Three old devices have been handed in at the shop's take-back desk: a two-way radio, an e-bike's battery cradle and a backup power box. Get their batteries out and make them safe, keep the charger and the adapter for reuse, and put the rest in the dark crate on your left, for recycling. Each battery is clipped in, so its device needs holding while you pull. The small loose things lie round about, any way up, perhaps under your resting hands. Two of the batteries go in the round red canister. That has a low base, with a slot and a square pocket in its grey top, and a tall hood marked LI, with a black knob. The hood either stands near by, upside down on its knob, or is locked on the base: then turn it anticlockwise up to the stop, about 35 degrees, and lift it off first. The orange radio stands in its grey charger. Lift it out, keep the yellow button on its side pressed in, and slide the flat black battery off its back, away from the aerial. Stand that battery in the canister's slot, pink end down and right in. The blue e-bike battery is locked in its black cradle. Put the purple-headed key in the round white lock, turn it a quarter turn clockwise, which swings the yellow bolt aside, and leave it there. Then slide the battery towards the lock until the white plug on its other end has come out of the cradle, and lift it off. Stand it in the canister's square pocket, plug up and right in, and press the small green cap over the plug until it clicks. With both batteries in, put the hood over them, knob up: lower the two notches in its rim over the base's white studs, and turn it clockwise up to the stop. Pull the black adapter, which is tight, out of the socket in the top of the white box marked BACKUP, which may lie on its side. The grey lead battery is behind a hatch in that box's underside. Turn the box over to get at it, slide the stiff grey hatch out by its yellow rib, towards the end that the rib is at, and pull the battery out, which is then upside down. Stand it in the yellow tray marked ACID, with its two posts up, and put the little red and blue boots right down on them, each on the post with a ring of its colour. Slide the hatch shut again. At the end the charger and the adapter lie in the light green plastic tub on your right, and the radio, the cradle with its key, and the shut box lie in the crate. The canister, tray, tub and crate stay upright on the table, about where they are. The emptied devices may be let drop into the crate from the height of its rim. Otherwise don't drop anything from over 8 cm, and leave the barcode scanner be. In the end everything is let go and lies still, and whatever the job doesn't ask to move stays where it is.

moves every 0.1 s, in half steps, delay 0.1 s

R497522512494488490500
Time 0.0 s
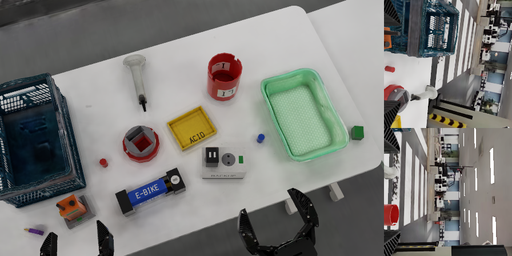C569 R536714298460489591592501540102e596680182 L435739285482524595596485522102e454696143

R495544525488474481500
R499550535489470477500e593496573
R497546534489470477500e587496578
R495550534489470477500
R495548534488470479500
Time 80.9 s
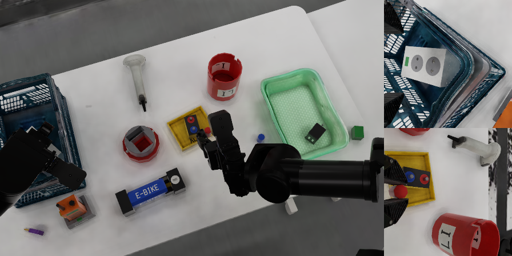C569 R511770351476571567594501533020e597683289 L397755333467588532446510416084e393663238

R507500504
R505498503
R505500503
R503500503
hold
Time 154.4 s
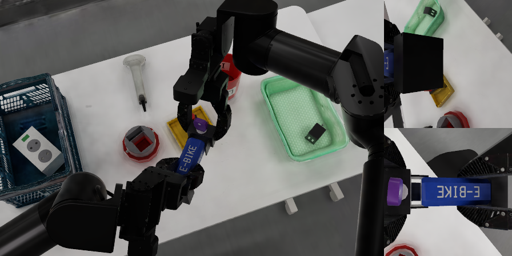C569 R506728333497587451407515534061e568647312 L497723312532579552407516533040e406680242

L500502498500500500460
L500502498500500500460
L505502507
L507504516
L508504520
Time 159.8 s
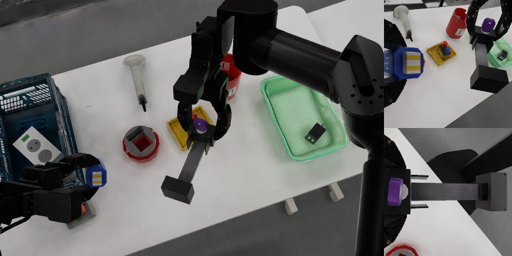C569 R506728334497587451407515534061e568647312 L448719307549577542505546411041e387678201

L500556518482470480490e525544507
L502558521482472480490
L507564524484472478490
L508568528484472480490
L507548514488484487490
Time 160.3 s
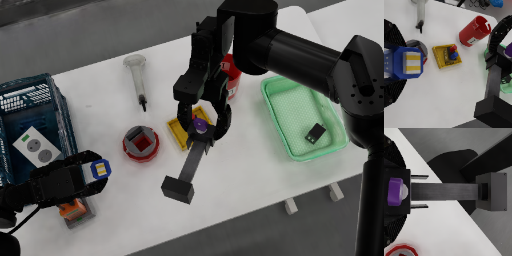C569 R506728334497587451407515534061e568647312 L449734313551574544535529411041e393688203

L509548514488484487490
L511558523487478485490
L513552517488482487490
L511550515488484487490
L510552519488482487490
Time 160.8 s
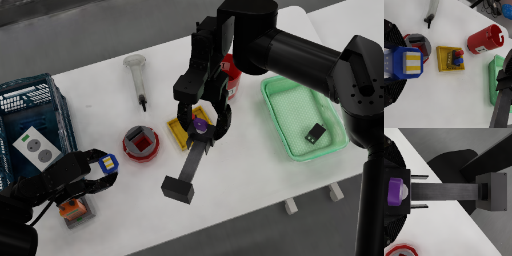C569 R506728334497587451407515534061e568647312 L451745318553572545550517415041e400695207

L511552517488482487490
L506530510493490492490
L505524507493492492490
L504524509493490492490
L504526509495490495490
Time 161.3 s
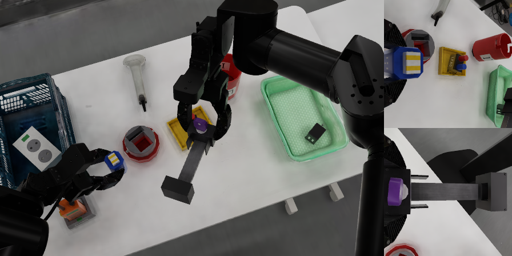C569 R506728334497587451407515534061e568647312 L453753322553571546560506420041e405700210

L503522507495492495490
L503518505495494495490
L503516505497496495490
L505516505497496495490
L505516505497494495490
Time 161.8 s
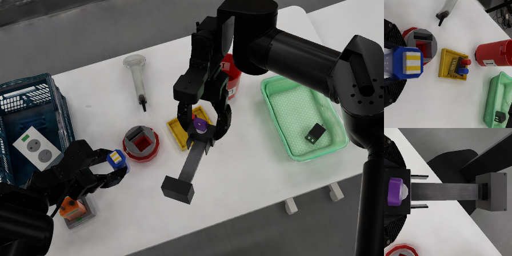C569 R506728334497587451407515534061e568647312 L454757324554570547564502423041e408702211

L503512505497494497490
L502508500
hold
hold
hold
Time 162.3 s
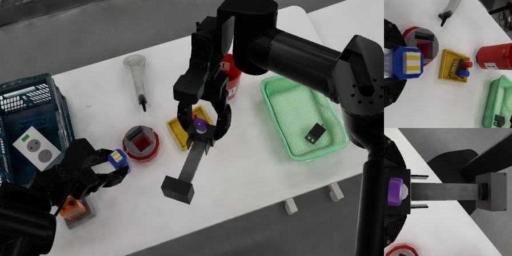C569 R506728334497587451407515534061e568647312 L454759324553571547566500425041e410702214

L514502521
L525504544498500502490
L531502556497502505490
L527502555497502505490
L526504551497502503490
L523506544497500503490
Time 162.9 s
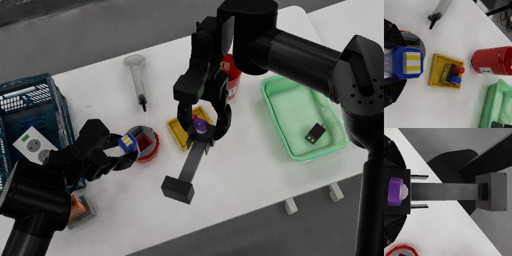C569 R506728334497587451407515534061e568647312 L461759337552573545566500425041e415702225

L517504534
L513508525497500503490
L508512520
L509512516
L505510513
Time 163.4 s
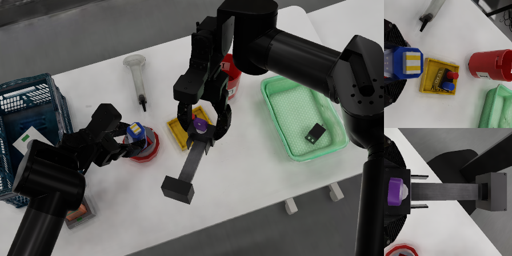C569 R506728334497587451407515534061e568647312 L464761343550574544566500425041e420700233

L503510507
L502510502
L500512500
L502512498
L502514498
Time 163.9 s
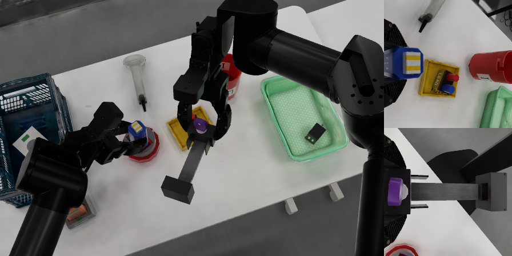C569 R506728334497587451407515534061e568647312 L464763345550574544566500425041e421700235

L502514498e495494505
L501510496e493494505
L497508495
L497508497
L497506497
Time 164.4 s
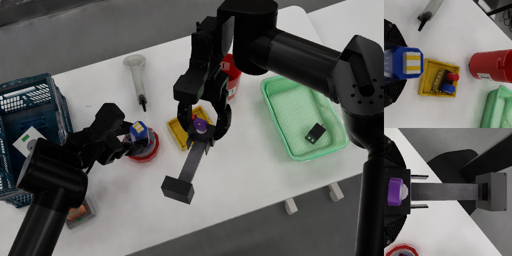C569 R506728334497587451407515534061e568647312 L465764345551574544566500425041e421700235

L497506497
L497506497
L497506497
L497504497
L497504497
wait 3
